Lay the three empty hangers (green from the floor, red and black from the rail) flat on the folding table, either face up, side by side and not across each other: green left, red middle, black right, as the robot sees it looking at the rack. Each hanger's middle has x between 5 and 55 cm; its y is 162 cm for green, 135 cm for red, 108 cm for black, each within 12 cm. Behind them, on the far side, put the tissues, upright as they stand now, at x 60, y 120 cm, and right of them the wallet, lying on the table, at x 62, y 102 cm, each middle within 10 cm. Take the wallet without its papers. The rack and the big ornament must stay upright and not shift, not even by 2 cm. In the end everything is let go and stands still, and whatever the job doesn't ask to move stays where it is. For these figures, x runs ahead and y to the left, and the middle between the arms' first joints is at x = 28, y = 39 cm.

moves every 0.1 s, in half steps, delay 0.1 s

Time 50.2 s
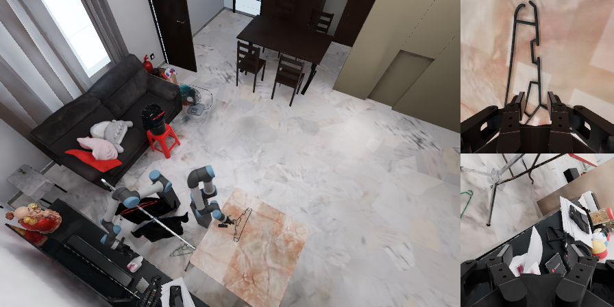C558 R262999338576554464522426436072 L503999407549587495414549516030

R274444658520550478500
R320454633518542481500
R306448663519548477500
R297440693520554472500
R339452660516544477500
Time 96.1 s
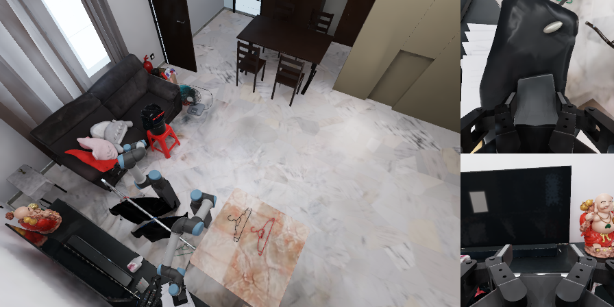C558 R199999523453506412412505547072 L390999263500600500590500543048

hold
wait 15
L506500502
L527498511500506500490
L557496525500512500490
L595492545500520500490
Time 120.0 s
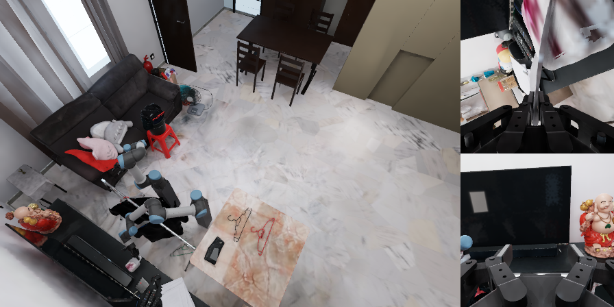C558 R199999523453506412412505547072 L281999327556542428500586551005

L503490500
L503500500
L500506500
L500508500
L500508500
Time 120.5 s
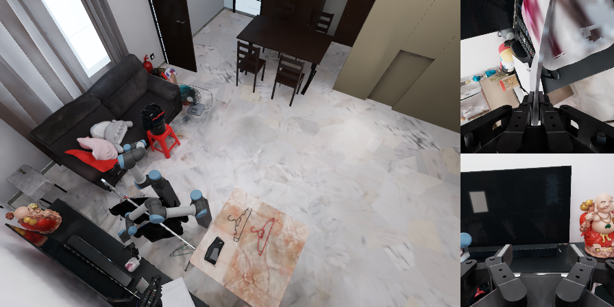C558 R199999523453506412412505547072 L281999327556542428500586551005

L517504488502494501495
L571488459503480502495
L652466422505456507495
L749434387507428511495
L722436401505436509495
L797410394504416511495
L729428425503436510495
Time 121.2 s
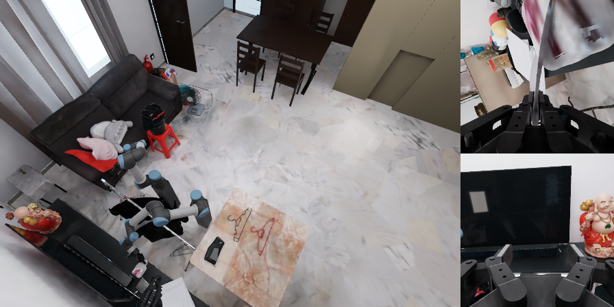C558 R199999523453506412412505547072 L304999316569545444486585551005

L804402430501414508495
L738422452499432507495
L817394469499408507495
L747414482499428504495
L812386506499406504495
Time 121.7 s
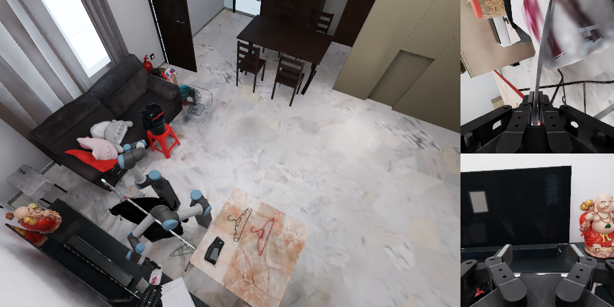C558 R199999523453506412412505547072 L344999306583549475464583542005

L742410511498428503495
L792384539496410502495
L722410536497430500495
L755390563498416499495
L691416553498436499495
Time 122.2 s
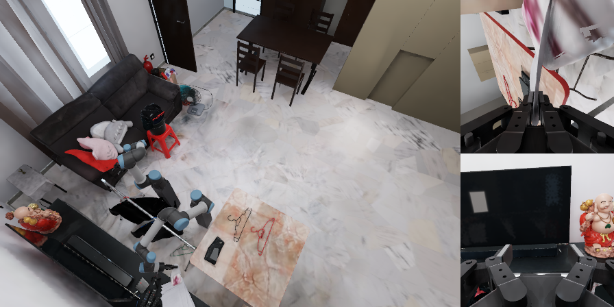C558 R199999523453506412412505547072 L384999308586550510449583522005

L707404574498428496495
L695404579498430496495
L666414574498438496495
L620436558498456496495
L575458537500472497495
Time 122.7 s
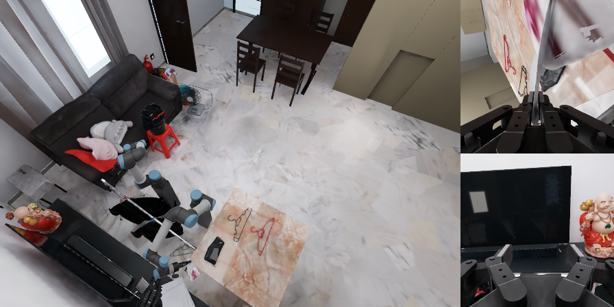C558 R199999523453506412412505547072 L413999318578549540446584502005

L539476521498484499495
L521486512500492500495
L511492506
L507494503
L504496501
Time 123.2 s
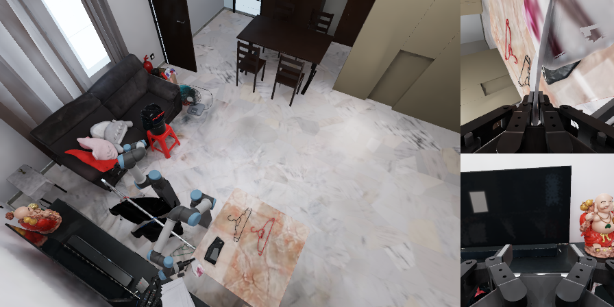C558 R199999523453506412412505547072 L420999322574549546446584497005

hold
hold
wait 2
L518504499500496500495
L573516502501486498495
L652532509504470498495
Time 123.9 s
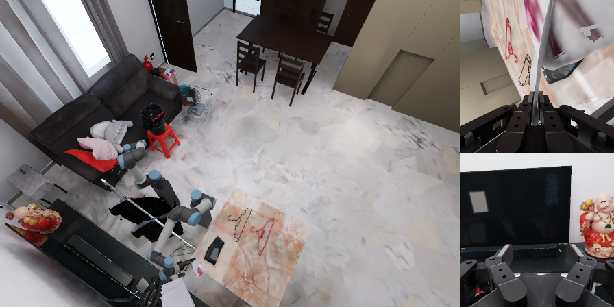C558 R199999523453506412412505547072 L421999322573549547446584497005

L735552526508452496495
L708550525508458496495
L755562550510446497495
L691550543508460499495
L728558567510452497495
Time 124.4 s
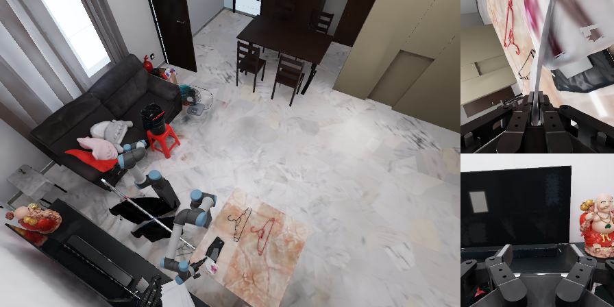C558 R199999523453506412412505547072 L449999325563547562449585488005

L745564591511448499495
L699554577508456499495
L693554588508458499495
L652544575507466501495
L606534556506476499495
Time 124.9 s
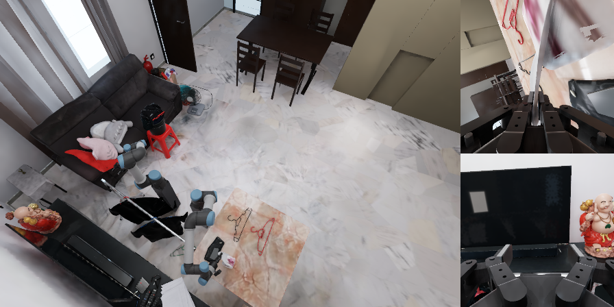C558 R199999523453506412412505547072 L481999336546543577453586480005

L567526538504484501495
L535518520503492500495
L517514511
L506510505
L503510502
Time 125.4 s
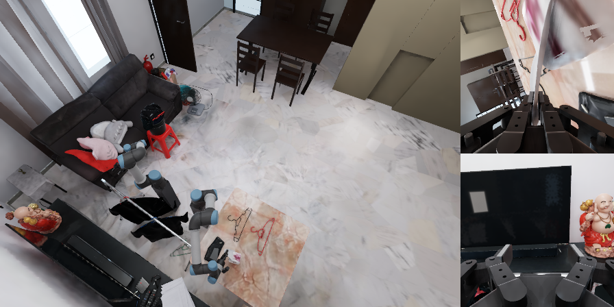C558 R199999523453506412412505547072 L492999342540542581455586477005

L502508501
L500506500
L500504500
hold
hold
